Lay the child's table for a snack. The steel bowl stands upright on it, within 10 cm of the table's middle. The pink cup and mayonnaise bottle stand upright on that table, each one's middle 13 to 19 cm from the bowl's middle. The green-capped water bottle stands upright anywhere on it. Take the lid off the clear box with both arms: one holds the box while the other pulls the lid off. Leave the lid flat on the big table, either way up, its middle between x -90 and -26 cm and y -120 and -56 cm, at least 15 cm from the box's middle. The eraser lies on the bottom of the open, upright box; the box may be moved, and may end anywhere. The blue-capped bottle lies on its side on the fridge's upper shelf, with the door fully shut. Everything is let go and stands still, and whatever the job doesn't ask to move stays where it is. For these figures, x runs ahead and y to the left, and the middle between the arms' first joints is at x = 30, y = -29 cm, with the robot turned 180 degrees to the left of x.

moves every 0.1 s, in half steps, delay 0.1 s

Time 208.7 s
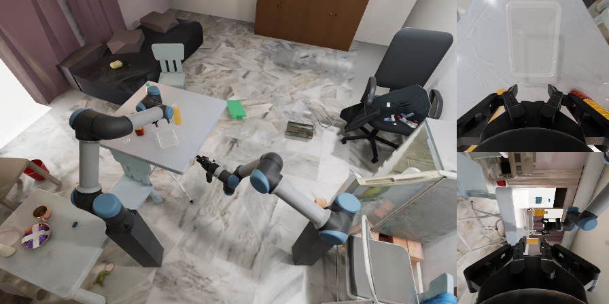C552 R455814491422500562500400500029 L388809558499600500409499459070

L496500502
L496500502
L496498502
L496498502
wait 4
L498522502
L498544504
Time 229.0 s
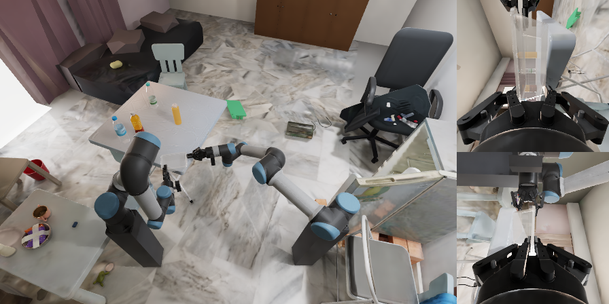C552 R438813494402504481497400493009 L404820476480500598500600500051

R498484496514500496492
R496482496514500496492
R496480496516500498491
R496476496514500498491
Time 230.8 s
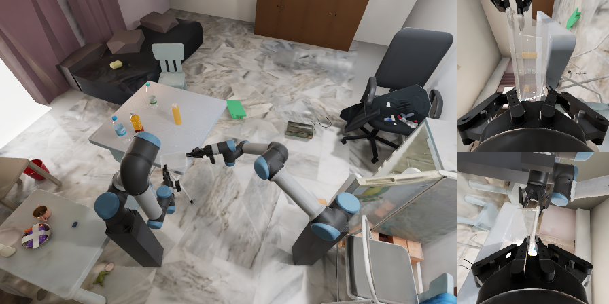C552 R438810494402514484490403477011 L404820476480500598500600500053

R496488496
R496490494
R496490494
R498492494
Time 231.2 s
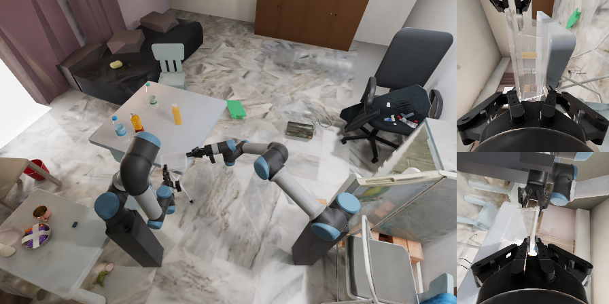C552 R438810494402513484491403476011 L404820476480500598500600500053

R498492494
R498492494
R498490494
R498492494
R498492494
R496492496
R496492496
R498492494
R498496494
R498496494
R498494494
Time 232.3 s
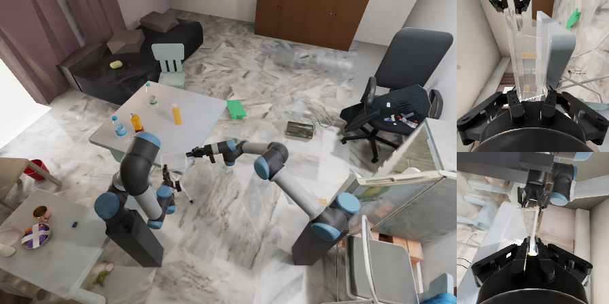C552 R438809494402513484491403476011 L404820476480500598500600500053

R498498494
R498496494
R498496494
R498498494
R498498494
R498498494
R498498494
R498496494 L500500500500500500530
R498496494502498500490 L500500500500500500530
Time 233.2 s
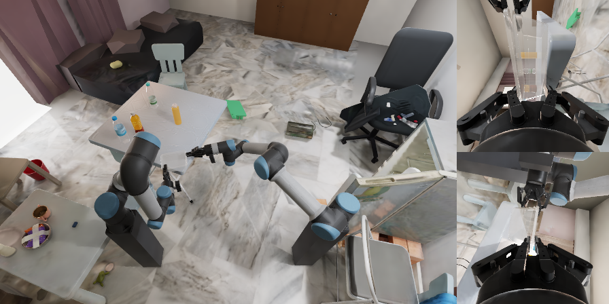C552 R438809494402513484491403476010 L404820476480500598500600500055

R498492494506498500490 L500492500500500500530
R498486494508498500491 L500486500500500500525
R500480496512500502492 L500484500500500500512
R502474498514500504492 L498486500
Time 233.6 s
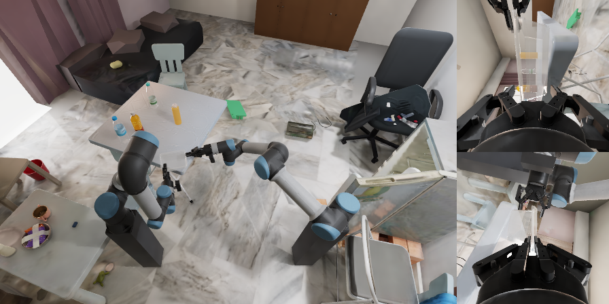C552 R437806493402514484492405470008 L405818476480500598500600500082

R502472500514502504492 L496492500
R502472502512502502492 L496496500
R496476526506502500492
R493480550
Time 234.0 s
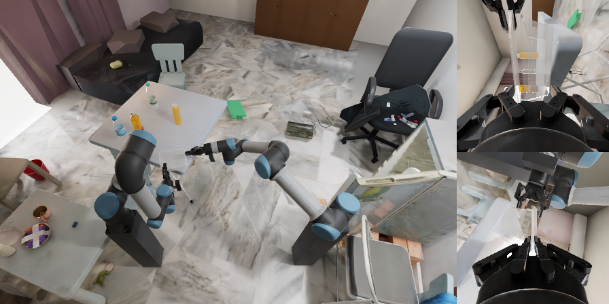C552 R437801494402513485493407464008 L405818476480500598500600500082

R491484564 L500508486
R493492560 L502518474
R493498568490500500492 L511510434494500498500
R491506576480500500492 L517494404490500498500
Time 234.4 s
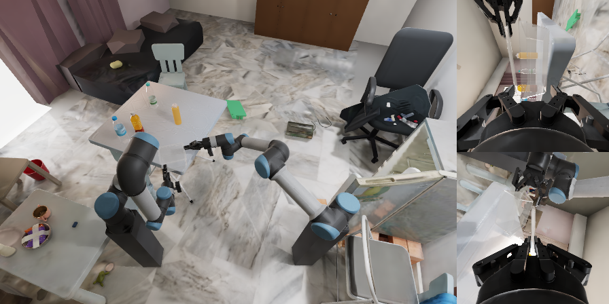C552 R435798503402513484493407465008 L406820472480500598500600500082

R499520596470510500492 L520456394468500494500
R508532606464522501492 L517430412450500491500
R532550598468542500492 L509428442448500489500
R549562577474556500492 L505446458460500493500
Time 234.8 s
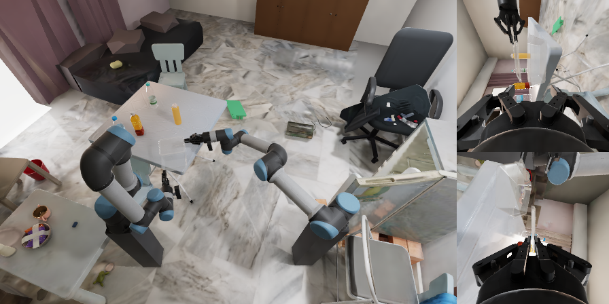C552 R435801519401509493492402484008 L409809455481526595506596474082

R563570561480564498492 L500474482482500496500
R561558557482564500492 L500490492492500498500
R553560551484556500492
R545560549486548500492
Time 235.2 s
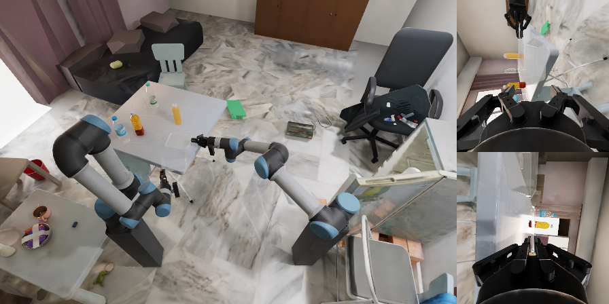C552 R445813529406511531488401499008 L409806452482534592507594467082

R531552542490532500492
R525552536492524500492
R514538520496512500514
R508524512498506500509
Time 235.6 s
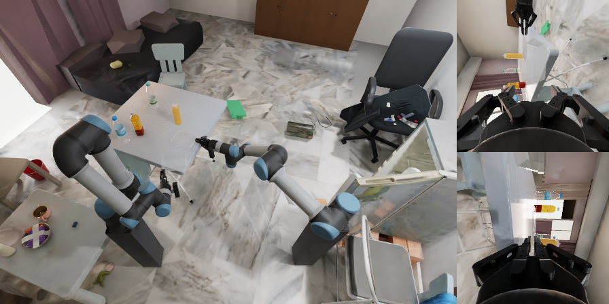C552 R449820535412512546489401505008 L409806452481534592507594467082

R504512504498500498509
R504512504
R504512504
R504508506
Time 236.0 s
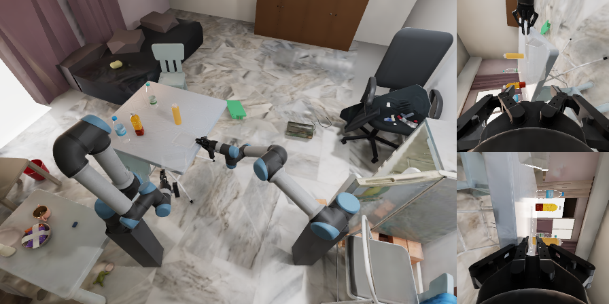C552 R449821534412512545489401506017 L409806452481534592507594467082

R504506506
R504506504
R502504502
R502504500
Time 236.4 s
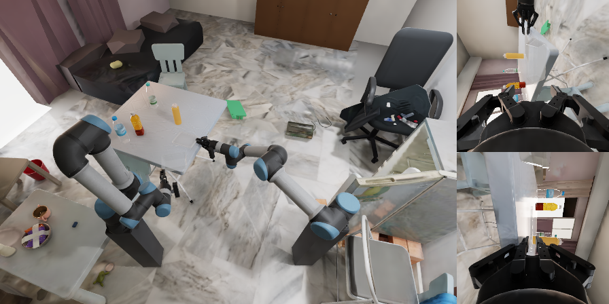C552 R450821535412513546489401506017 L409806452481534592507594467082

hold
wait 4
R522498490 L488482512496494496500
R546496477 L474464524492488490500
R575488455494498508500 L453432545484478482500
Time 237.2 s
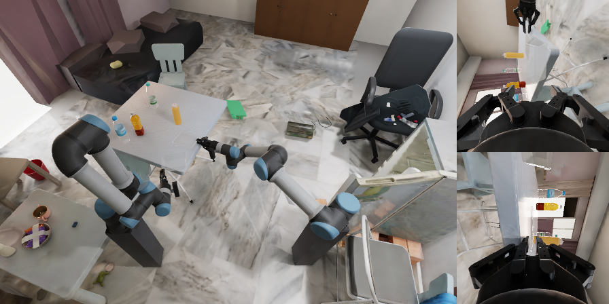C552 R455822532412513545489401507017 L406802455478538590512593464082

R589476443488496514500 L441414557480472476500
R575462437470490532514 L433398567478468472500
R551452439457486547514 L431398567478466470500
R531450442445482557523 L429396569478466470500
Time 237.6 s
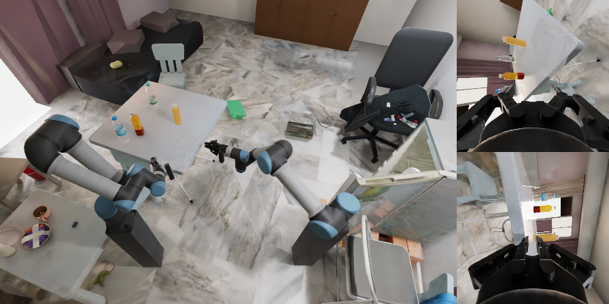C552 R468817521408502538509404527031 L394785467469554578535583456082

R531454442445482557511 L427396569478466470500
R529458442445482555520 L427398571478466470500
R531460442445482555510 L425402573478466468500
R531462442445482555519 L417414581476466468500
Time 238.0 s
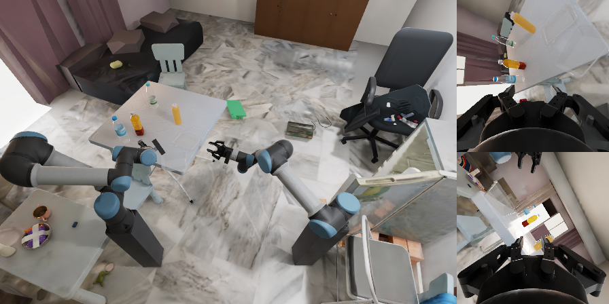C552 R473810512406484531532424556052 L382769478466569564556570455082

R531462442445482555510 L413422585476464468500
R529462440445482555520 L407438591476464470500
R529462442445480555511 L405448593476464470500
R529466444447482553519 L399466598478466470495
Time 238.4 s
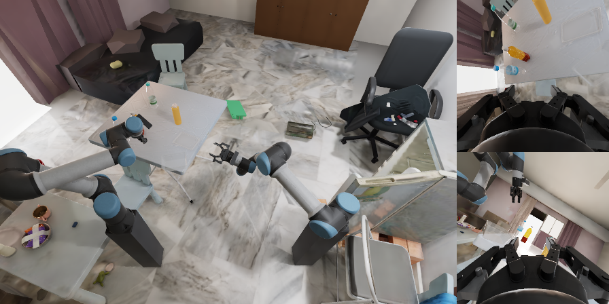C552 R479803501413462530545462581072 L366758494468584544577550461082

R527468446449482551509 L399476598478466470495
R521474458461488539512 L400488600478466472493
R516482468472490528500 L398494600478466472500
R506492484486496512500 L398498600478468472495
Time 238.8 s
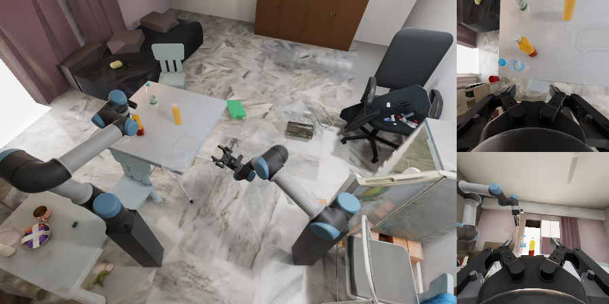C552 R483798494422449535543497590085 L348755512477594525592529473075

R500494490494498506500 L398498600478468472500
R498498496 L398498600478468472495
R498494496 L398498600478466472500
R498496498 L409522587482472476495
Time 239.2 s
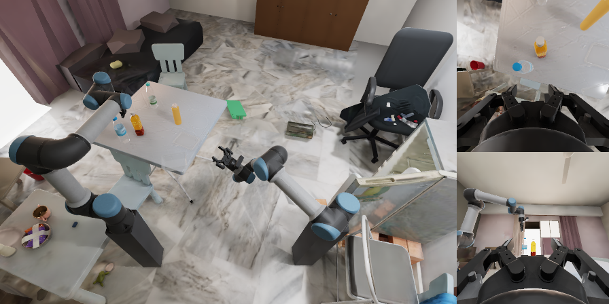C552 R483798493423448536542501591085 L328755532493600506599507493070

R498496498 L423546575484476480500
R500496498 L457558541492486488500
L480554516496494494500
L498532498
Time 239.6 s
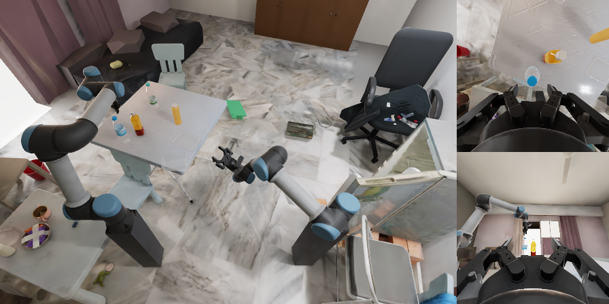C552 R483798492423448536542501591085 L320765539500600500600500501068

L496514500
hold
hold
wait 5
L500522502
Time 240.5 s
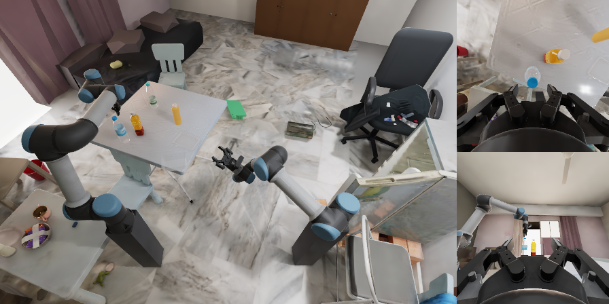C552 R483797492423447536542500591085 L320766539500600500600500501068

L500546502
L498560500
L498556500
L498536500500500500460
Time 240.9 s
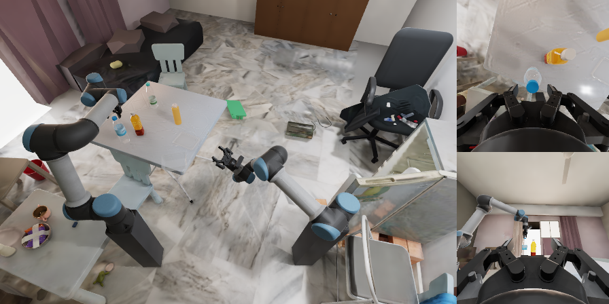C552 R483797492423447536542500591085 L320775540500600500600500501067

L500518500500500500460
L500502498500500500460
L500502498498500500460
L500502498498500500463
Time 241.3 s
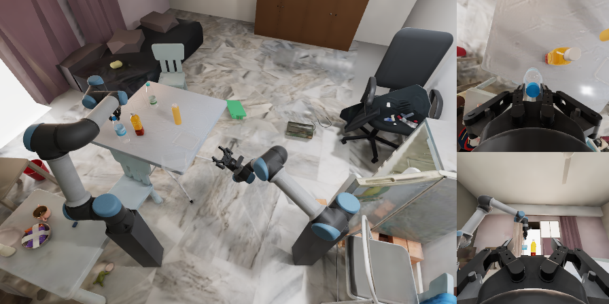C552 R483797492423447536542500591085 L320776540500600500600500501031

L502502498500500500469
L502502498500500500469
L500502498500500500469
hold
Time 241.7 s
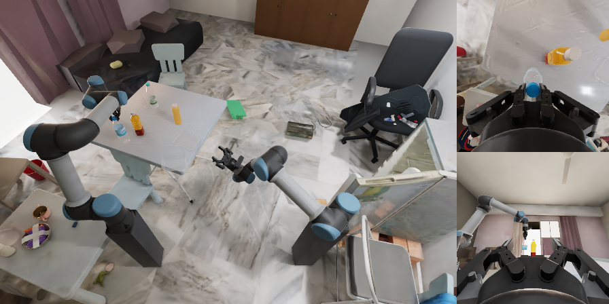C552 R483797492423447536542500591085 L320776540500600500600500501031

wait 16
L502474498
L502448498
L510402494
L520374492
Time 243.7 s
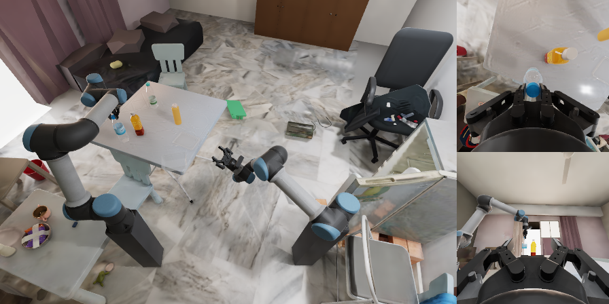C552 R483797492423447536542500591085 L320769539500600499600500501031

L566388471502504500490
L603422454502508500490
L635462440502510500490
L637478438502510500490
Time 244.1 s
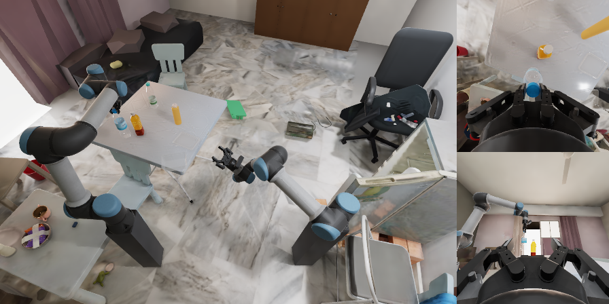C552 R483797492423447536542500591085 L335754532500600499600500497030

L639490436502508500490
L639492436502510500490
L639492438504510500490
L641492438504510500490
